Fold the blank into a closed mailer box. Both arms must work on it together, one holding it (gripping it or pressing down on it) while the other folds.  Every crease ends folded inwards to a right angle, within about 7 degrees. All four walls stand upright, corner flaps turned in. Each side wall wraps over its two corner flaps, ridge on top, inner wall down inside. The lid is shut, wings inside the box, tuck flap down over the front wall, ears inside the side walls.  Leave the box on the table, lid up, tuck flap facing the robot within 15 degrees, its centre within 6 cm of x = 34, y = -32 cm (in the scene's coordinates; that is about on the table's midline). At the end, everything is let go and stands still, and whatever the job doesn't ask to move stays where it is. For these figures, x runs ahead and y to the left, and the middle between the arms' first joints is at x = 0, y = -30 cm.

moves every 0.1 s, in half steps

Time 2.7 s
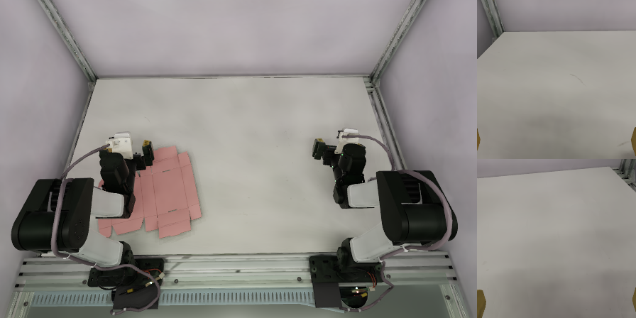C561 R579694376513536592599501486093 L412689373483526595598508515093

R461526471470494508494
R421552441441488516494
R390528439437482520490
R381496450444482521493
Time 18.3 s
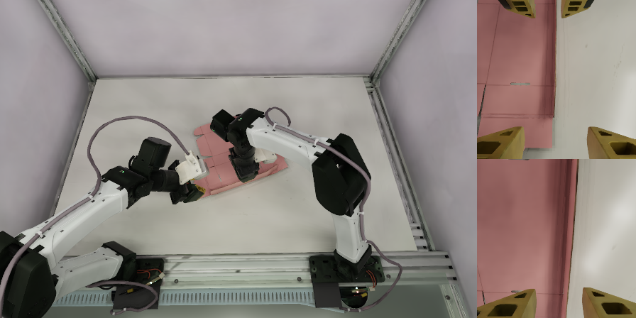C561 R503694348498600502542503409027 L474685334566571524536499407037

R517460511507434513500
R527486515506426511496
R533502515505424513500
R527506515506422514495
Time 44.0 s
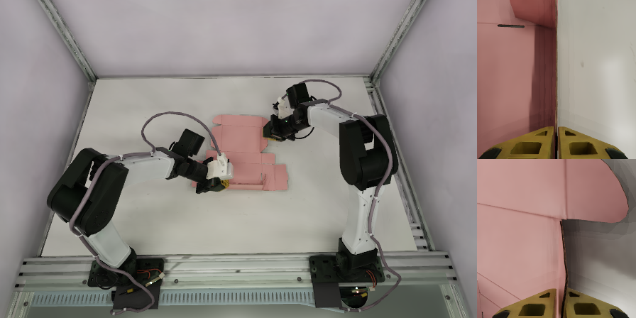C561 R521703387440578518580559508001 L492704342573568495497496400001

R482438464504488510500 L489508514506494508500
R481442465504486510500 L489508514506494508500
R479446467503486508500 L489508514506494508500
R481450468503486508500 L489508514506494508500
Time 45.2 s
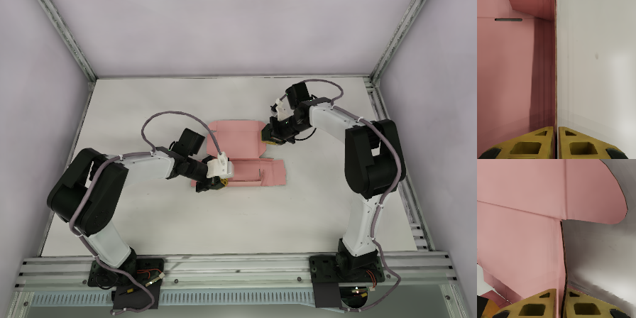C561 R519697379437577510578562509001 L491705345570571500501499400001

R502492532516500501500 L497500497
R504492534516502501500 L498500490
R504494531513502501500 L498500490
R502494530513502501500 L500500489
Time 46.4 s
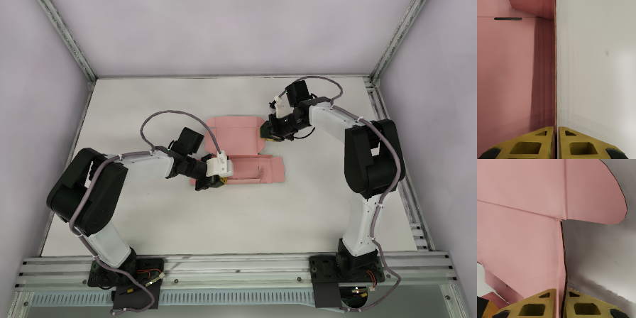C561 R518696381436575513576563514001 L490705346570572503502501400001

R506504503 L502502486
R506502503 L503500489
R504502501 L503500489
R504502501 L503500491
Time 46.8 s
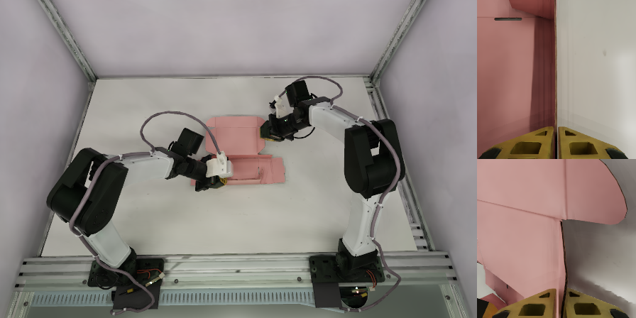C561 R518696382436576514577563514001 L490705346570571502502501400001

L501498493
L500498497
hold
hold
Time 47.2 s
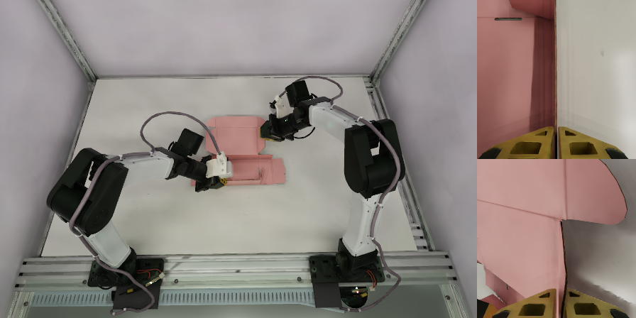C561 R518696382436576514577563514001 L490705345570571501502500400001

hold
hold
hold
hold
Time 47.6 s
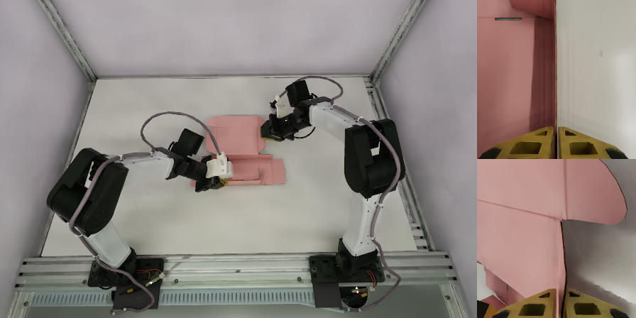C561 R518696382436576514577563513001 L490705345570571501501500400001

hold
hold
R499500499500500500515
R499500499500500500515
R499500499500500500511
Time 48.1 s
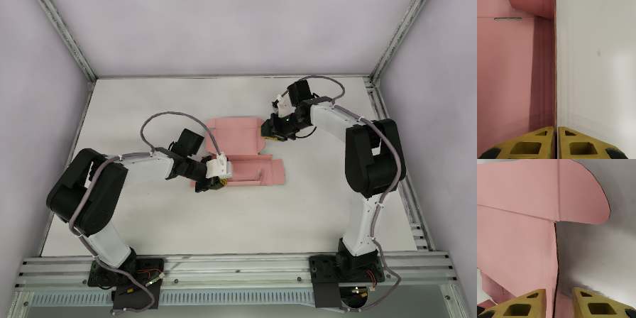C561 R520696383438577516578561512014 L490705344570571500502499400001

R488498492
R484498490500494503500 L502498504
R486498492500494503500 L502498504
R488498492500496503515 L502498504
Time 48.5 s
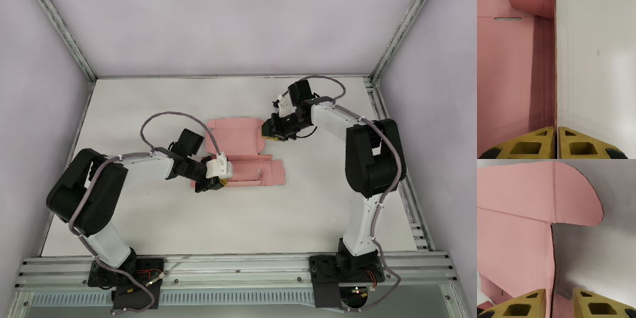C561 R520696383438577516578561511015 L490705344570571500502499400001

R490498493500496503515 L502498504
R490498493500496503508 L502498504
R490498493 L502498504
R493498493 L502498504
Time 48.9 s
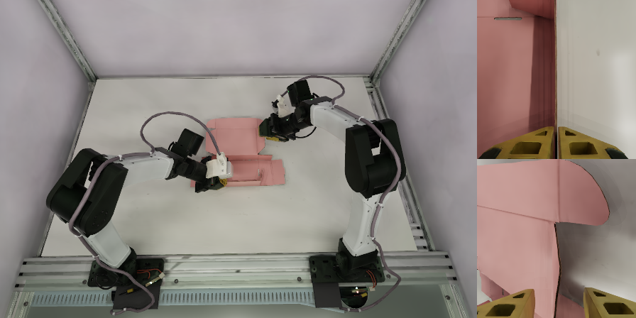C561 R520696383438577516578561512029 L490705344570571500502499400001

R496498496 L502498504
R498500493497500503515 L502498504
R500502492494502500515 L502498504
R500490486486508500508 L502498504
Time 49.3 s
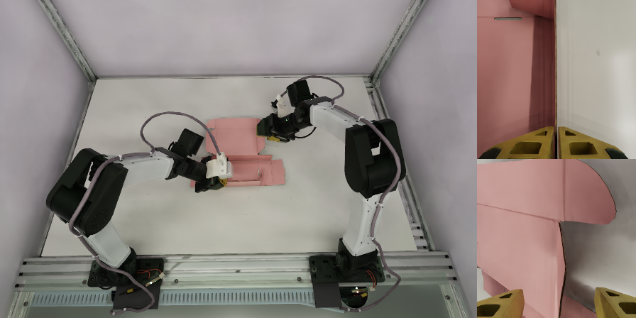C561 R519696383437576515578562512043 L490705344570571500502499400001

R497480477477516501500 L502498504
R494468475476518502500 L502498504
R490456476477518501500 L502498504
R490454482486514500500 L502498504
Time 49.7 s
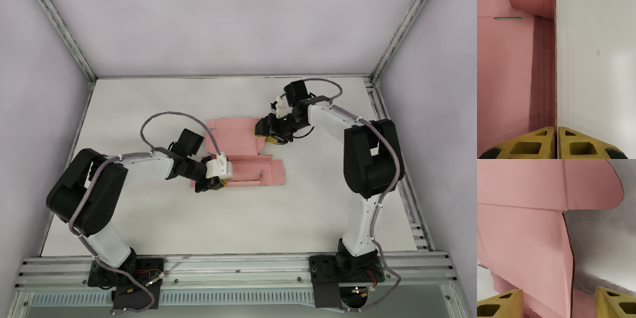C561 R517695381437577512578563502043 L490705344570571500502499400001

R490454488492510500500 L500498503
R491458489496506499500 L500498503
R491458492
R493458493501504499500
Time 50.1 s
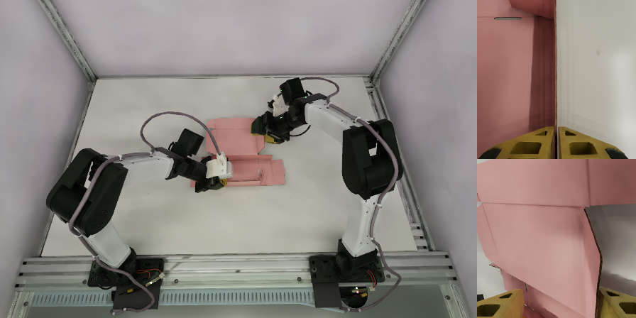C561 R514693380437577511577564499043 L490705344570571500502499400001

R496464493
R497468492503502497500
R503468494
R504468496
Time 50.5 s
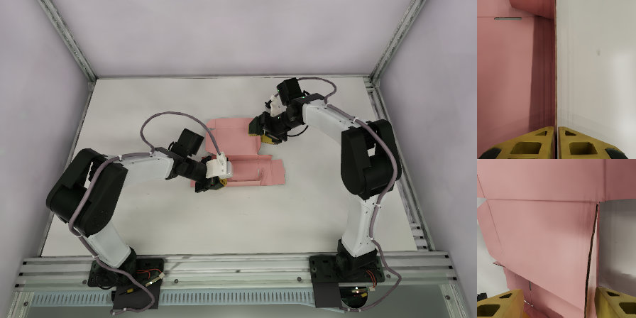C561 R512693380436576511577564500043 L490705344570571501502499400001

R508468497
R508468497
R508468497
R508468497
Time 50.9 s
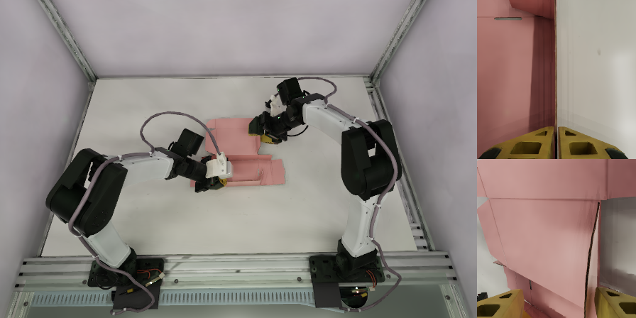C561 R512692379436576511577564500043 L490705344570571501502499400001

R508472497
R508482500
R506496500
R506504500
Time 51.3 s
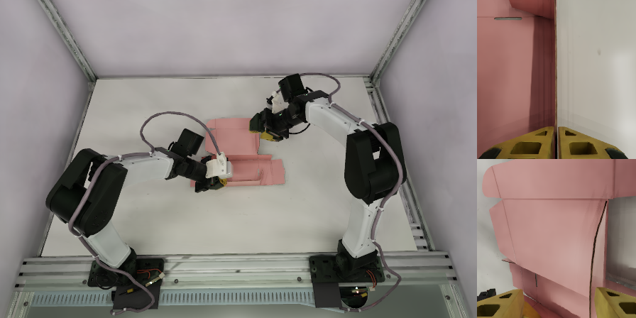C561 R513688379437576513577564500043 L490705344570572501502499400001

R504508498
R501506501
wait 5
R494502500
R489502500
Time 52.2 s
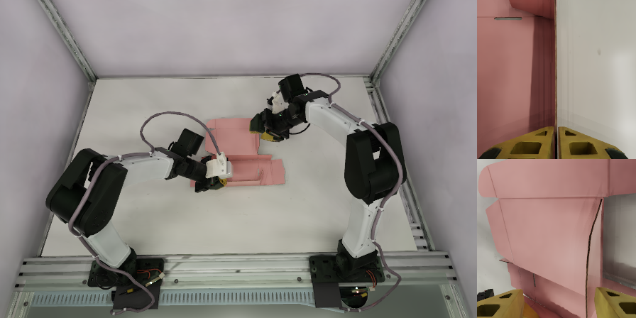C561 R513688379438577513578563500043 L490705344570572501502499400001

R489502500
R490504502
R496504502
R497506503
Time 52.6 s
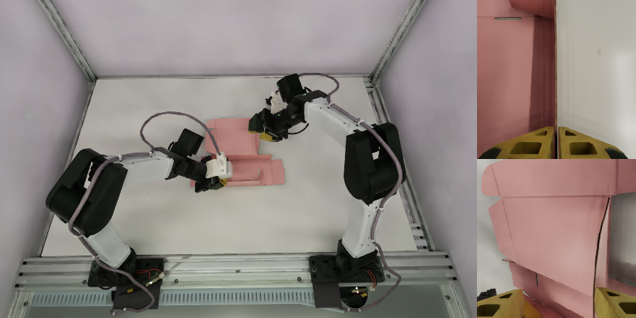C561 R512688379437577513578563500043 L490705344570572501502499400001

R497506503
R497506503
R497506503
R497506503
R497506503
R497506503
R500506503
R500506503
R500506503
R500504503
R500504503
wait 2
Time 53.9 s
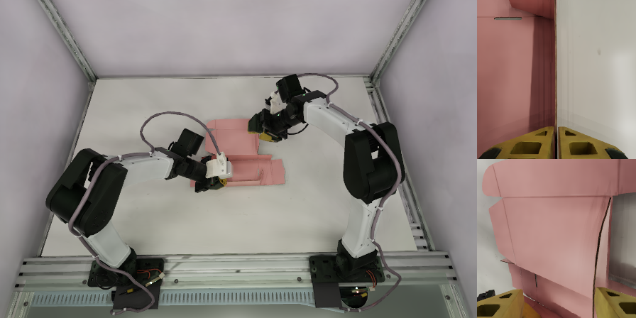C561 R512689379438577513578563500043 L490705344570572501502499400001

hold
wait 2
R497500500
R493500502
R490500499
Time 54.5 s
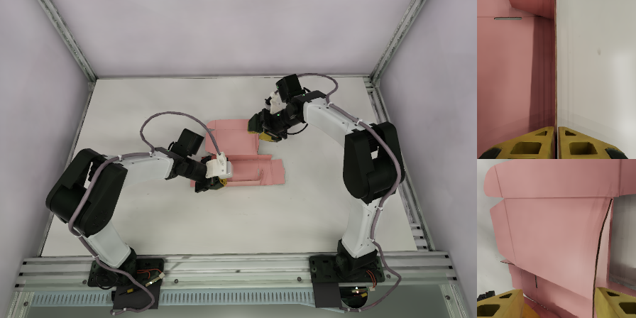C561 R512689379438577513578563500043 L490705344570572501502499400001

R487500499
R491498497
R498498496499496501500
R518492493500494503500
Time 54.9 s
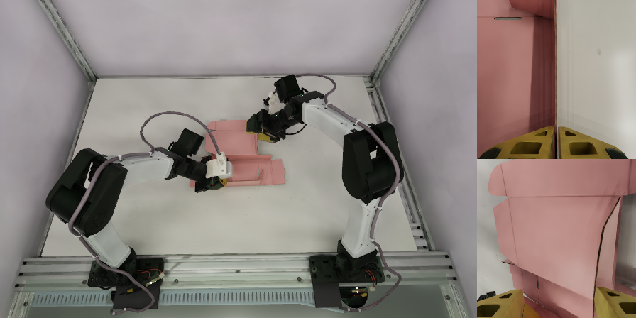C561 R511689379437577513578563500043 L490705344570572501502499400001

R536488488500490506500
R556498476496482516485
R576510464488478524485
R565516452485478524492
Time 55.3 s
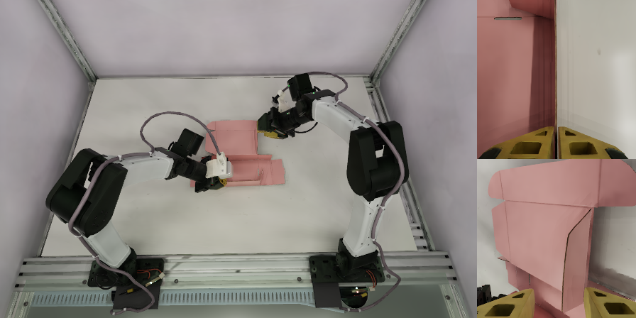C561 R520689381433573512574567505029 L490705344570572501502499400001

R554524444481480523484
R538526443481482520485
R533528445479484519492
R531524450479488516500
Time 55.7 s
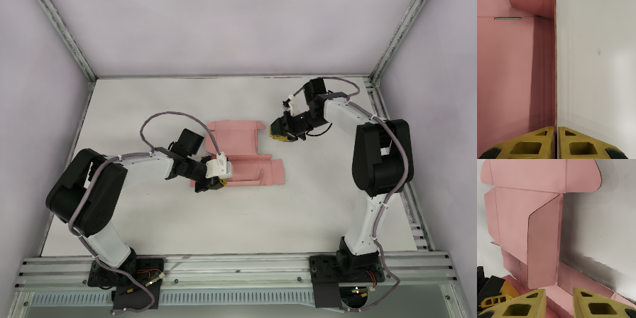C561 R527692379428569507570571507015 L490705344570572501502499400001

R530520454479490516500
R522516454481492515500
R512510456482492513500
R509508459482494510500
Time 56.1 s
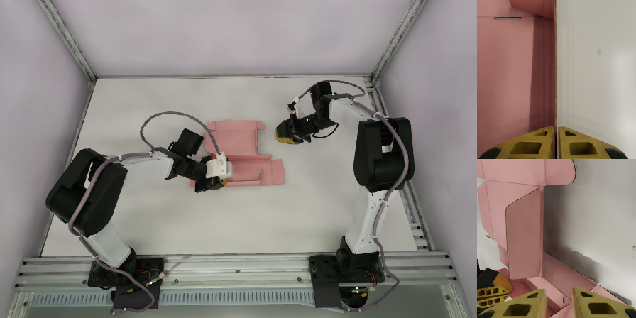C561 R530694379426568504568573508015 L490705344570572501502499400001

R510508463480498509500
R513510469480500509500
R516510471480502509500
R512508470480502509500
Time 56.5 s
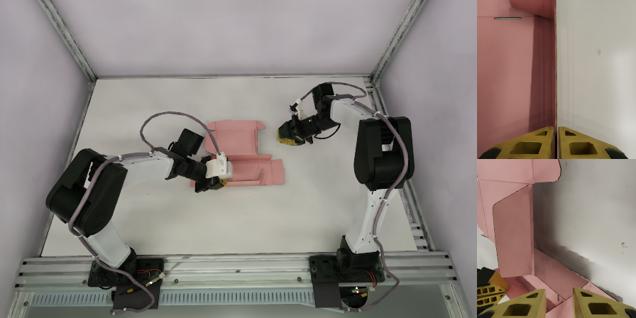C561 R532696379427568504568573506015 L490705344570572501502499400001

R506504470483500509500
R502500469483498509500
R501500467483498509500
R501500467483498509500
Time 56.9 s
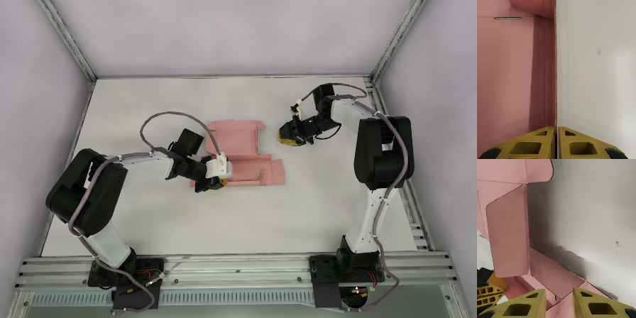C561 R533696378426568503568573505015 L490705344570572501502499400001

R499498469486498509500
R501498473487500507500
R499500477489500506500
R500500483492500503500
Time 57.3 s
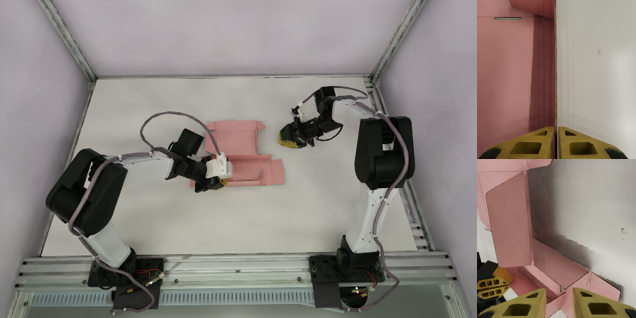C561 R533696376424565500565576501015 L490705344570572501502499400001

R500500489
R500500494
hold
hold
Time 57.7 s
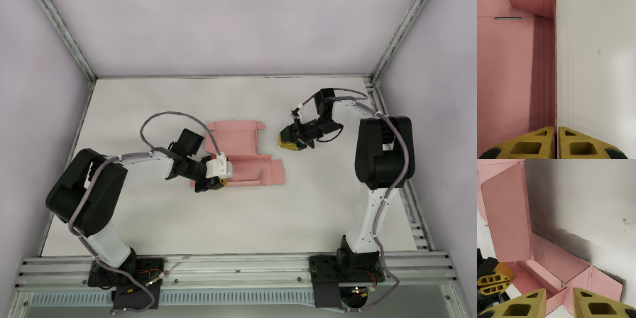C561 R533696374424565498565576500015 L490705344570572501502499400001

hold
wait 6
R492516526503500508486
R487534548506502520486
R483544561508502524500
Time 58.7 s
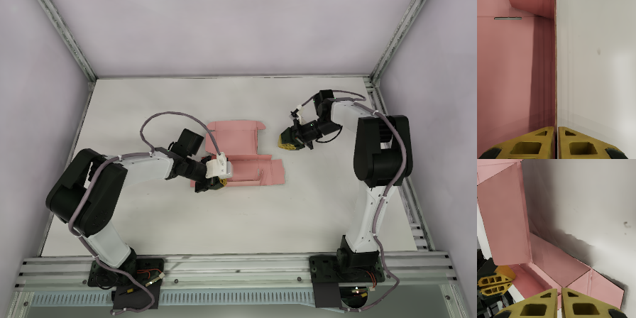C561 R532698375422563497563578498000 L490705344570572501502499400001

R469546559509502517500
R453532549512504508500
R448508514514502505500
R447502480513500504500
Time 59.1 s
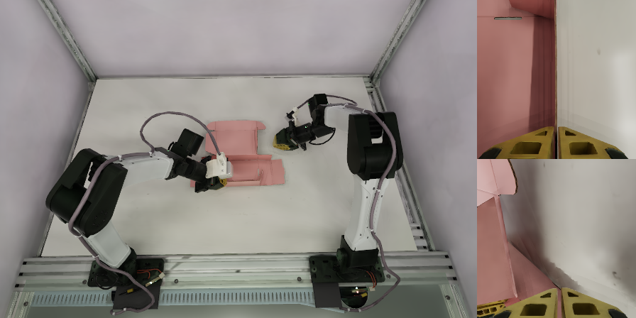C561 R528707378419559499559581498000 L490705344570572501502499400001

R459500447507500504500
R472478445510502504500
R472464465518502504500
R468464472518502504500
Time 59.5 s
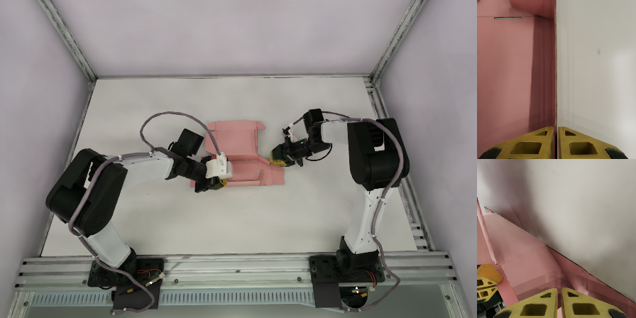C561 R525708365419559496559580494000 L490705344570572501502499400001

R459474483516502504500
R456480488513502501500
R459482502513500501500
R463482509513500501500
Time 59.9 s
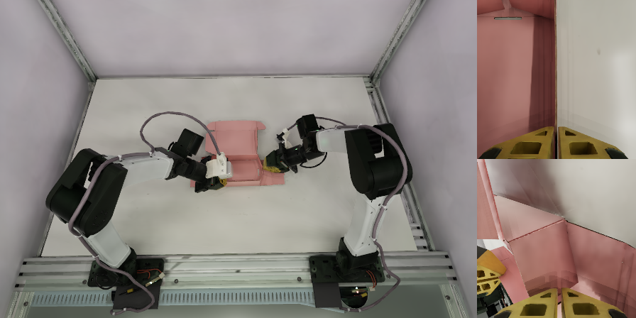C561 R519707359419558495558581494000 L490705344570572501502499400001

R475484512514498500500
R486486506513498498500
R516486507513496498500
R541486509511494500500
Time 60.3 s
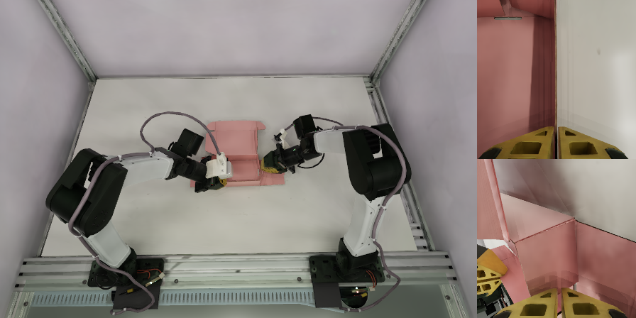C561 R519708358419558494558581496000 L490705344570572501502499400001

R565484504513496498500
R583480499510500498500
R558478497508498500500
R534474491507496493515
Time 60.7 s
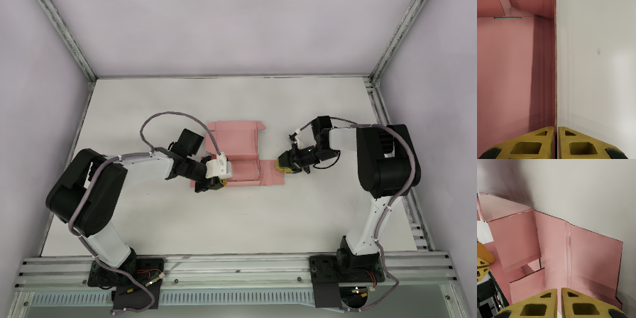C561 R531708359420559498559580495002 L490705344570572501502499400001

R515472487507496487515
R512470484507498481526 L500502500
R517474483505498477515 L499502499497500500500
R519482477502498474523 L497496497
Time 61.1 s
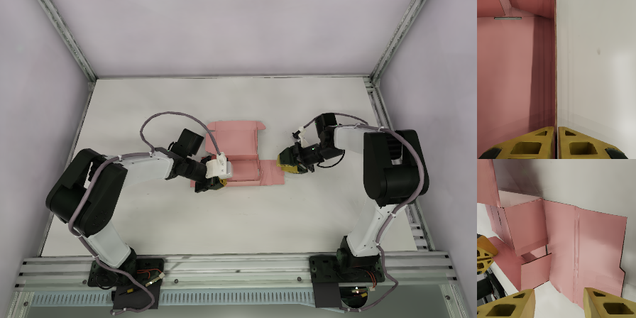C561 R533703357423563499563577498032 L490705344570572501502499400001

R518488473499498475516 L497488494496502502500
R518488473501498473523 L500476494
R516486474502498474516 L501466499
R514490480501498479508 L504464504
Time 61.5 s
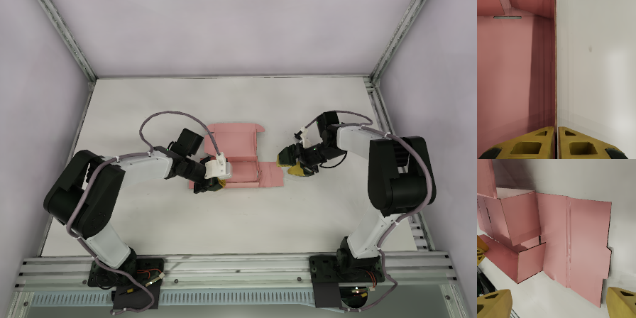C561 R535701354428570499570572498059 L489704343569573498502496400001

R510496487502500480515 L507468510504502496500
R507502490504500479515 L509474511507502496500
R500506492504500482521 L510478512507502496500
R497508494502500486513 L509480511507502496500
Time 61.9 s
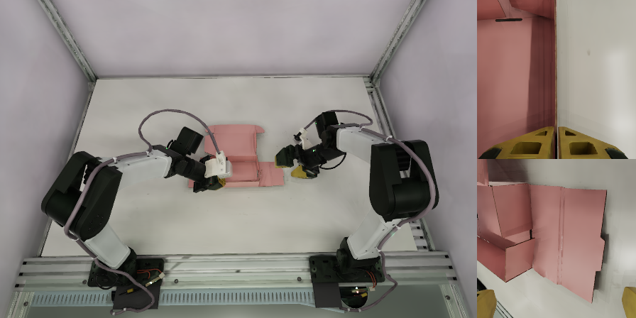C561 R535701352433574499574567499082 L489703343569573499502496400001

R494510497503500489507 L507480513507502496500
R494512500504500490500 L507480513507502496500
R492514503505500491500 L507480513507502496500
R493512507505500491500 L509482511506502497500
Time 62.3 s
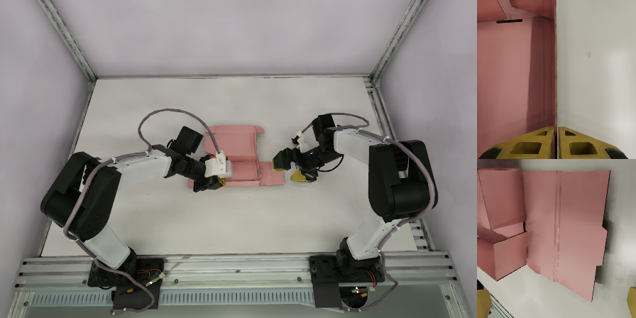C561 R534703350434575496575566497086 L489702343569572499502497400001

R496508513508500491500 L507486510
R499506516510500493500 L506492506
R499504516508500494500
R500504514508500494500
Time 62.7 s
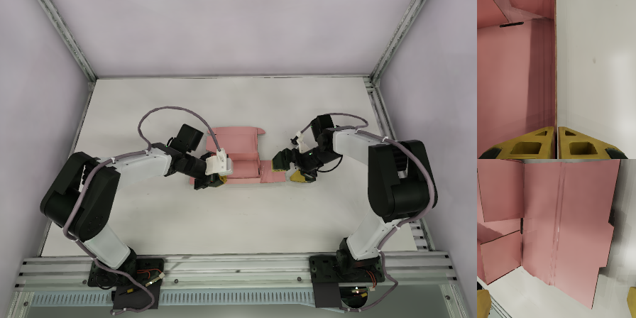C561 R534703350434575496575566498086 L490701345570572500501499400001

R500504514507500493500
R500504511506500494500
R500502508504502496500
R500500508
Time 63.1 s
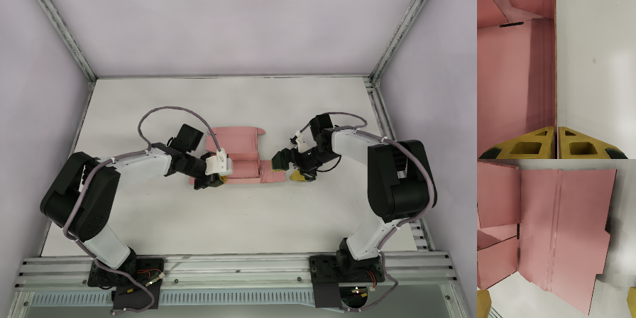C561 R534704351436577498577564499086 L490701345570572500501499400001

R500498506
hold
hold
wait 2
R480498506501502501500
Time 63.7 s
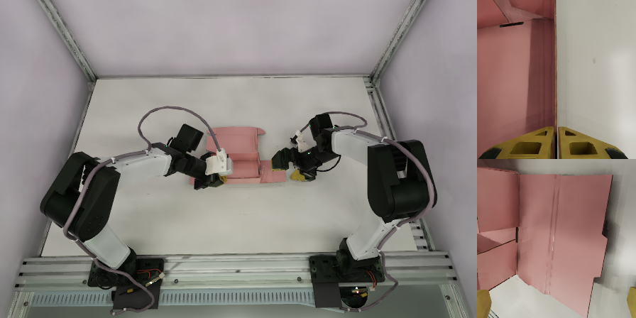C561 R534704352437578498578563499086 L490701345570572500501499400001

R462498511501504501500
R448500511
R444502513
R444502518 L500500500
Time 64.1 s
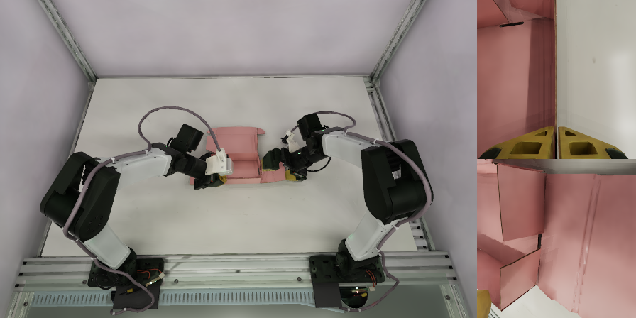C561 R525704351437577498577563500086 L490701345570572500501499400001

R443504523499504499500 L500498503501500499500
R448500525 L502504504
R455498527497502497500 L503512506503500497500
R471486522 L503520503
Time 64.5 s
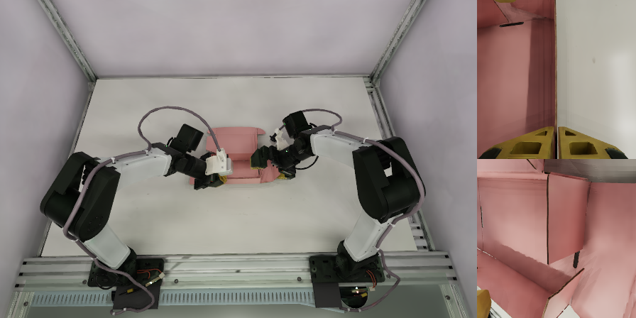C561 R517702353437578498578563500086 L490701345570572500501499400001

R481474517497502500500 L503530503
R478474517497502503492 L501534501
R472474518496502504492 L500540497497500500500
R471486511494500503494 L498538496
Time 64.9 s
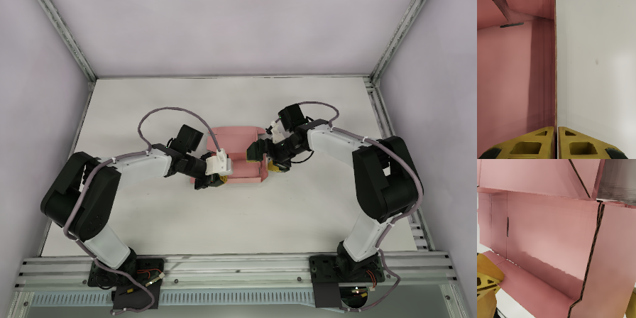C561 R513697357435576501576565502079 L490701345570571501501500400001

R475498506493500502500 L497536494
R501508493488500492500 L497532494
R524510487485502481500 L497530494
R545496488494506466491 L498530496
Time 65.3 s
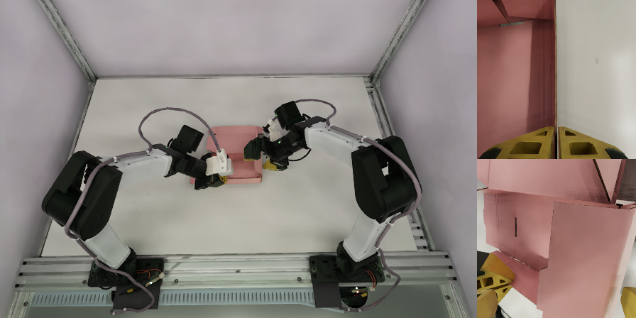C561 R512696357437578500578563501076 L490702345570571501501500400001

R559484490500508456491 L498530496
R554476499513512454490 L498526496
R541464509524514457495 L499516499
R533462512529514458493 L500506500
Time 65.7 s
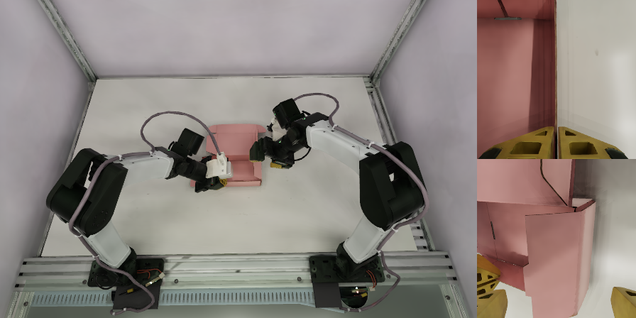C561 R517694356454588508589546501064 L490705344570571500501499400001

R533466515529516458495
R536470515529518458493
R539470515530518457495
R540474513529516455493
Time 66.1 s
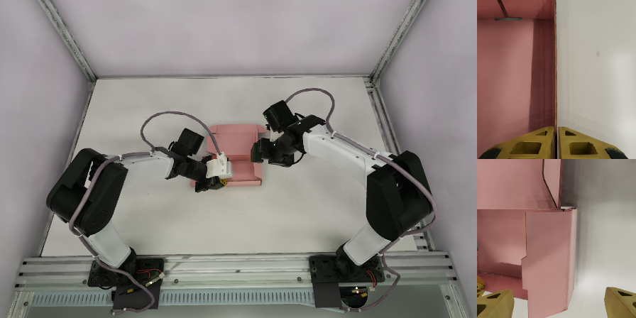C561 R520691356471593522596529502055 L490705344570571500501499400001

R543480513527514454495
R541488515526510453494
R539490515526510456500
R529502516523508464500
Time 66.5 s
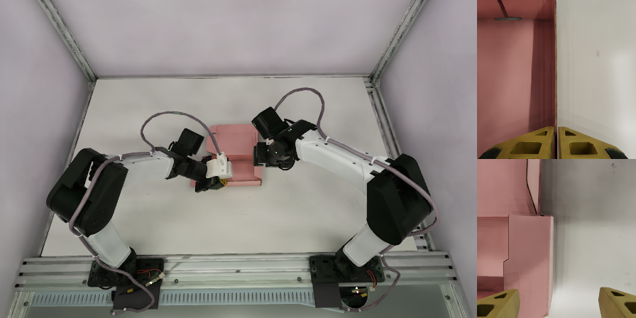C561 R522690356490594533599510503049 L490705344570571500501499400001

R522516515518506473500
R516532510511506480500
R510544507505506486500
R506546506501506490500
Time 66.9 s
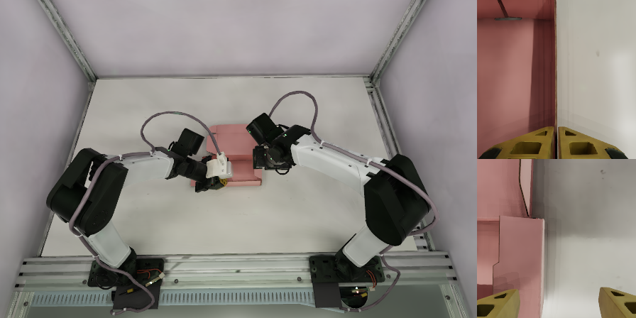C561 R522693356496593537600503503049 L490705344570571500501499400001

R499538507500506492500
R493528507501506493500
R489524506501504493500
R489518509501504493500
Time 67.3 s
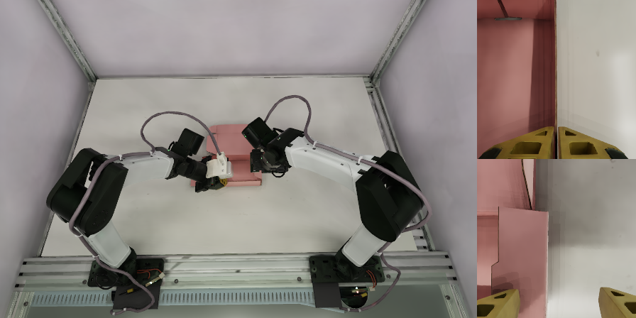C561 R521696355497594535600502502049 L490705344570571500501499400001

R489514512503504491500
R490510516504504493500
R492504517506504494500
R495504517504502496500
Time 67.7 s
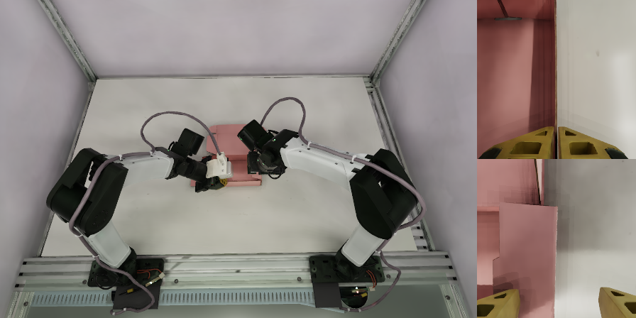C561 R519697354498594535600501502049 L490705344570571500501499400001

R498502517504502496500
R498502517504502496500
R499504516504502496500
R499504516504502496500
R499504516504502496500
R499504516504502496500
R499502516504502496500
